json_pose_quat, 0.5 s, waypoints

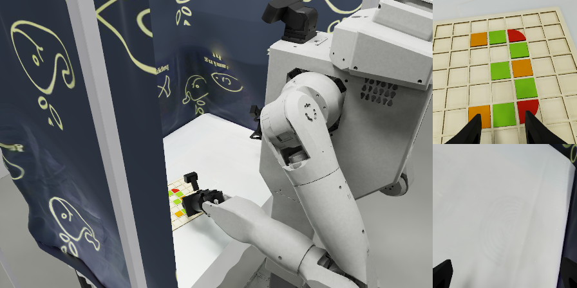R 359 -268 134, 77 -2 -64, 31 -86 40, 89. L 350 200 58, 75 -24 -62, -36 -93 -6, 37. Camera -275 892 949, 48 -67 -56, -81 -59 0
{"right": {"position": [0.359, -0.268, 0.134], "rotation": [0.118, 0.874, 0.233, 0.409], "gripper": 0.089}, "left": {"position": [0.350, 0.200, 0.058], "rotation": [0.052, 0.882, -0.176, 0.435], "gripper": 0.037}}

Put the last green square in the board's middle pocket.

{"right": {"rotation": [0.117, 0.875, 0.232, 0.409]}, "left": {"position": [0.334, 0.203, 0.061], "rotation": [0.043, 0.888, -0.190, 0.417], "gripper": 0.038}}
